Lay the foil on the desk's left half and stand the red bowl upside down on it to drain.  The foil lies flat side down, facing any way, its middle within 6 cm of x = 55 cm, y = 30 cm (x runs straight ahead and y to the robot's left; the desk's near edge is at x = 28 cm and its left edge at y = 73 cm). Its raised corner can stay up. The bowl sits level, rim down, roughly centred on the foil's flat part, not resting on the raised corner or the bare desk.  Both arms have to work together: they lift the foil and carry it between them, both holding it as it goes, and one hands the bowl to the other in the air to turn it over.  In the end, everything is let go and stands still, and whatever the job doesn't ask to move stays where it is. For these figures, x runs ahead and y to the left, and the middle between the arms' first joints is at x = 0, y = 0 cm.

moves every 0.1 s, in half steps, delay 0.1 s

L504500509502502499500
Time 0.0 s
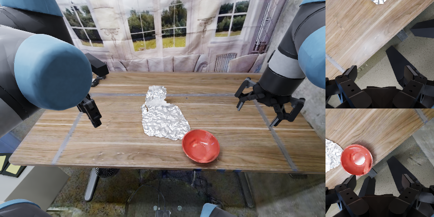C547 R567588322500600500576500434085 L444590323501600497573497431085

L521500534502508496500
L541502572503514490500
L562508609505522486500
L574518639507528482500
L584532665510534480500
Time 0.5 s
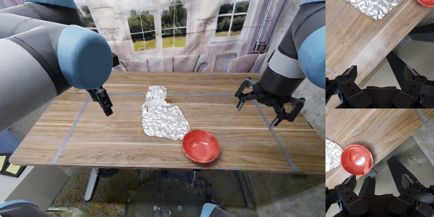C547 R567588322500600500576500434085 L455591341508600500563495422085

L587548682513538480500
L586566691516540481500
L583580690517540480500
L574594682518538481500
L562600666520536483500
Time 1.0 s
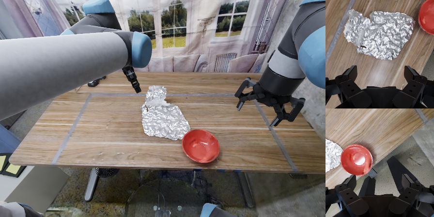C547 R567588322500600500576500434085 L474605384526596507535498406085

L548602644518534487500
L538594617516528488500
L526578585511522492500
L514550549508512494500
L503524520503506498500
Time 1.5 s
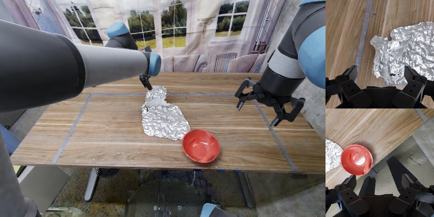C547 R567588322500600500576500434085 L483624409536593512515507401085

L498508504
L497506500
L499504498
L499504498
L499504498
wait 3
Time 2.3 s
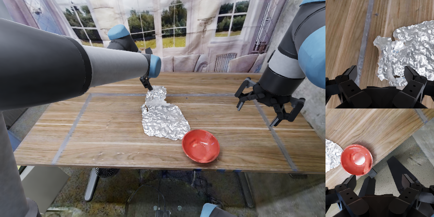C547 R567588322500600500576500434085 L483625410536592513514508401085

hold
R500500503
R498502507501494502500
R495504516501488504500
R492506529502480506500
R489510538500474507500
R485512546502466509500
R482516553504462512500
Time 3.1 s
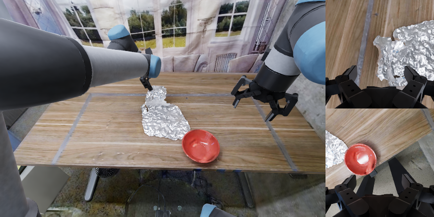C547 R565590329495600500585504448085 L483625409536592513514508401085

R478518561505456514500
R475520566508452514500
R471524572508448514500
R468528577509446516500
R464532582510442517500
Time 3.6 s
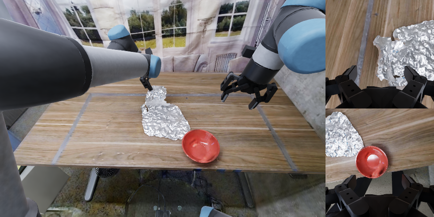C547 R559595344483599502597517484085 L483625409536592513514508401085

R461536584513440518500
R458540584516438518500
R454544585519438518500
R451548584519436518500
R448552584522436519500
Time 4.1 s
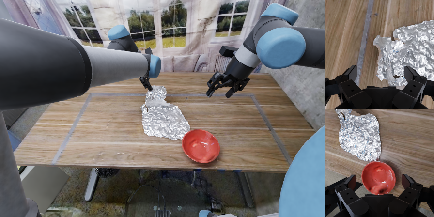C547 R549604363468595502589529534085 L483625409536592513514508401085

R447556582522436519500
R444560579526438521500
R444562575526438521500
R442564569527440520500
R439564566529442518500
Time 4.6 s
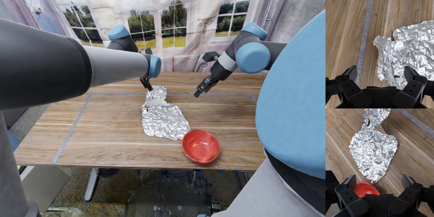C547 R538616379454589501560530574085 L483625409536592513514508401085

R440564560529446518500
R442564556529450518500
R444564549528452517500
R447562542528456517500
R448560537525460516500
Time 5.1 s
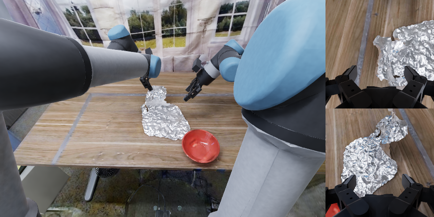C547 R524632393441581499517514598085 L483625409536592513514508401085

R451556532524464515500
R456552528522468513500
R461546522521472512500
R468538517517478510500
R474532512513482508500
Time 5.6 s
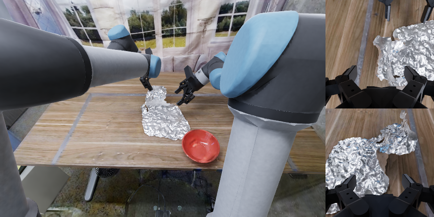C547 R515643399434575497492497600085 L483625409536592513514508401085

R482524509509486506500
R488516507505492504500
R492508503
R496504501
hold
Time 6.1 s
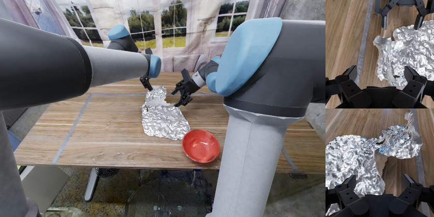C547 R512646400432573496486492599085 L483625409536592513514508401085

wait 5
R493508500 L504508502
R488514501 L506516505
R490512500 L506516505
R490512500500500500460 L508514504500500500460
R490514500500500500460 L511514504500500500460
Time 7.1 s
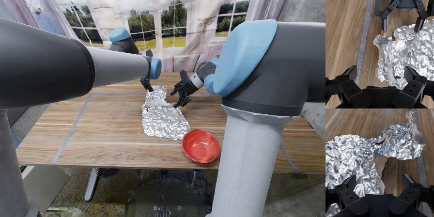C547 R511648401432573496486492599084 L483627410536592512515507401085

R487516500500500500460 L511516504500500500460
R489514498498500501468 L511514504500500500466
R490512497498500501482 L511512504500500500481
R490512497498500501493 L511512504500500500492
R492512499 L509510506
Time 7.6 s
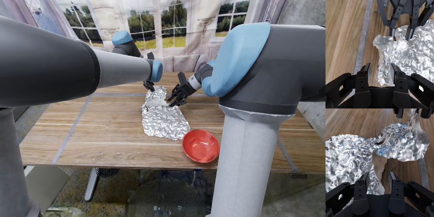C547 R508651401432573496486492599035 L485631411536593512515506401036

R490512497 L508508504
R493510498 L508506504
R493508498 L510504503
R495508496 L510506503
R495508496 L508504504
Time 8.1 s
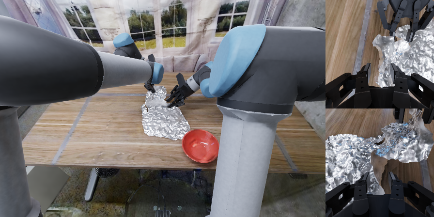C547 R506653401432573496486492599036 L486633411536592512515507401036

R495506496 L508504504
R496506498 L507504502
R496506498 L507502502
R496508498 L507502502
R496506498 L507502502
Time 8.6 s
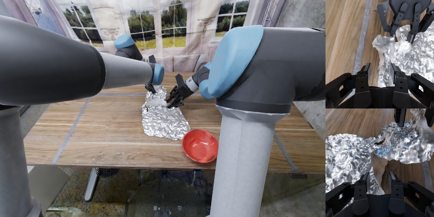C547 R505654401432573496486492599036 L486635411536592512515507401036

R496506498 L507504502
R496504498 L507504502
R495506496 L507504502
R496506498 L507504502
R496506498 L507504502
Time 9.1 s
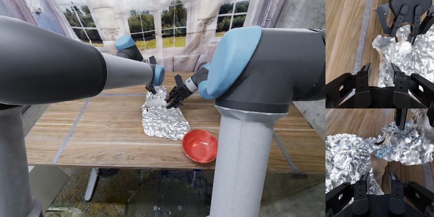C547 R504655401432573496486492599036 L487636411536592512515507401036

R498506497 L507504502
R498504497 L507502502
R499504498 L506500501
L506500501
L506498501
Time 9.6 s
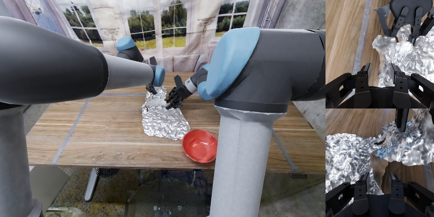C547 R504656401432573496486492599036 L487637412536592512515507401036

L504498502
hold
hold
hold
R499500498500500500464 L500498500502500499464
R499500498500500500464 L500498500502500499464
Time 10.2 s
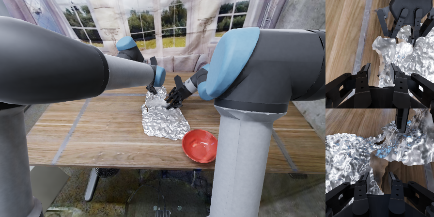C547 R504656401432573496486492599035 L487637412536592512515507401036

R499500498500500500465 L500498500500500500464
R500500500500500500480 L500498500500500500479
R500500500500500500486 L498498501501500502488
R500500500500500500487 L498498501503500500489
R500500500500500500487 L500498500500500500489
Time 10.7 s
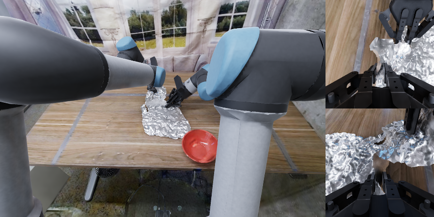C547 R504656400431573496486492599012 L487637412536592512515508401011

hold
hold
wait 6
R493490500 L491490502
R484482499 L483482500
R467468500 L467468500
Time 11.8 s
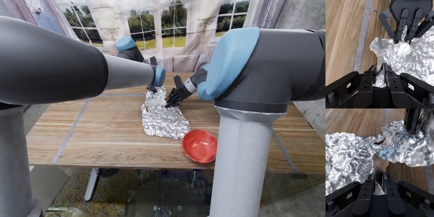C547 R503654400431573496486492599012 L486635412536592512515507401010

R456462498 L456460498
R439450498 L436450498
R428446497 L426446498
R416440498 L414438499
R410436497 L412436499
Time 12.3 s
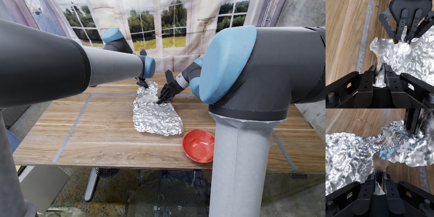C547 R489645400431573496486493599012 L472626411536592512515507401010

R418440497 L416440498
R426446498 L424446499
R443456498502504499490 L441454502503506500490
R450460497502510499490 L454458505503510500490
R464470495502512499490 L466470505500512500490
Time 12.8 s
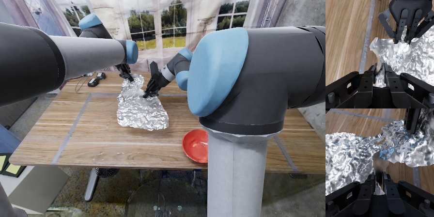C547 R473634399432573498488492599012 L457615410537592511511508401010

R468478497500510500490 L471478504500510500490
R472490496500508500490 L472490503500510500490
R469496496500508500490 L472496503500508500490
R471506494500510500490 L472506503500508500490
R471512494500510500490 L474512502500508500490
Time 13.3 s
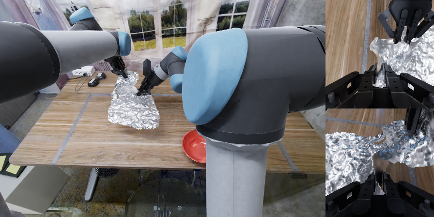C547 R466631399432573503496491600012 L451612411537592508504508400010

R474520495497510500490 L477520502500510500490
R476524495497508500490 L477524502498508501490
R478526494497508500490 L480526503498508501490
R478528494500508500490 L480528503498508501490
R478528494500508500490 L480528503500508500490
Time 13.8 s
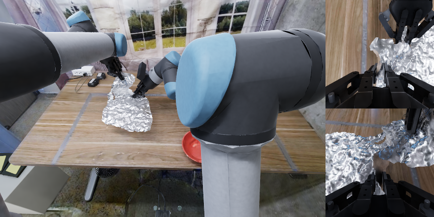C547 R460635398432573508503492600012 L446616411538592506497508400010

R478528494500508500490 L478528501500508500490
R478526494497508500490 L480528500500508500490
R478528494497508500490 L480528500498508501490
R478528494497508500490 L480528500498508501490
R478528494500510500490 L478528501497508500490
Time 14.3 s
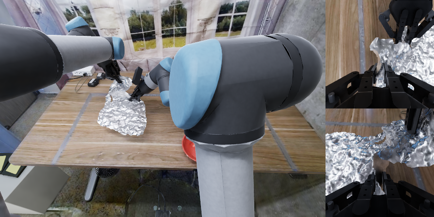C547 R456640397432573512509492599012 L443621411538592504491508401010

R478528494499510498490 L480528500499508498490
R478528494499508498490 L481528502498508501490
R480528493497508500490 L481528502498508501490
R480526493498508501490 L481526502498508501490
R485520494 L484520499
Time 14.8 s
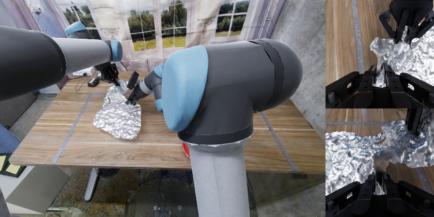C547 R451645396434573517517492598012 L439626412538592501484508402010

R486518495500504500490 L487518500500506500490
R486520495499504498490 L487518500
R485522494499506498490 L486522501500506500490
R488520494 L487520500
R488518494498504501490 L490520500498506501490
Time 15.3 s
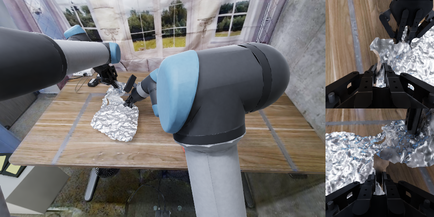C547 R448648396434573520520491598012 L436629412538592500480508402010

R489518496498504501490 L490518500
R489516496 L490516500
R494514495 L492514499500502500490
R494512495 L493514500
R495514496 L493514500
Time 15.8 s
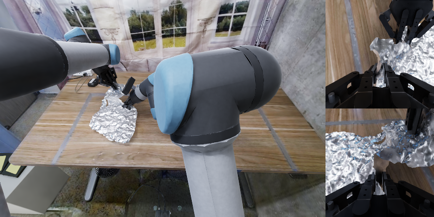C547 R446651395435572521522491597012 L435631411538592498477508403010

R493514498 L490514500
R493512498 L490514500
R493512498 L490514500
R495512496 L493512500
R495512496 L493512500
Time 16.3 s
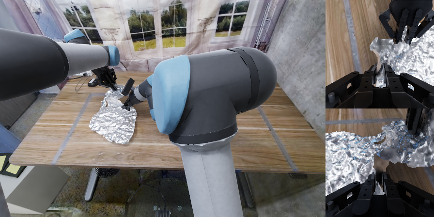C547 R445652395434573521522491597012 L434633411538592498477508403010

R495510496 L493512500
R495510496 L493510500
R496510498 L493510500
R498510497 L494510499
R498512497 L494512499
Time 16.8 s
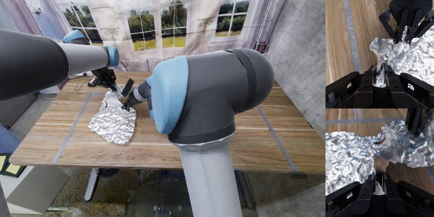C547 R444653395435572521522491597012 L433634411538592498477508403010

R498512497 L494512499
R496512498 L493512500
R496510498 L493512500
R496510498 L493512500
R498510497 L496512501
